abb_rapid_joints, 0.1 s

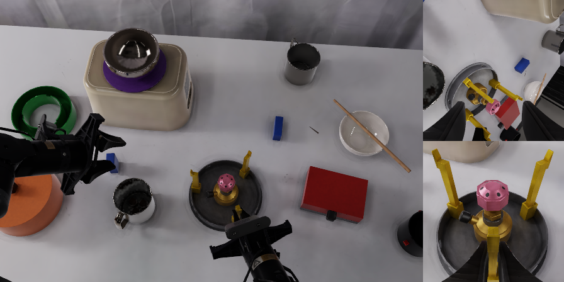R joints 56 98 -30 56 -42 -23, 269 -34 86, 80 34 -50, 39 -92 0, 8. L joints 10 84 -58 -51 60 -15, 338 219 209, 41 -58 -71, 62 -39 68, 48. Camera 5 6 981, 43 3 -90, 7 -100 0
T_ROB_R: MoveAbsJ [56.5,98.3,-29.5,56.1,-42.0,-23.5], vmax, fine, tool0;
T_ROB_R: g_MoveTo 7.7;
T_ROB_L: MoveAbsJ [9.8,83.7,-58.2,-51.5,60.1,-15.3], vmax, fine, tool0;
T_ROB_L: g_MoveTo 47.6;

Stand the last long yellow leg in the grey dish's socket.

T_ROB_R: MoveAbsJ [56.6,100.9,-28.8,53.6,-44.1,-19.9], vmax, fine, tool0;
T_ROB_R: g_MoveTo 0.0;
T_ROB_L: g_MoveTo 47.9;
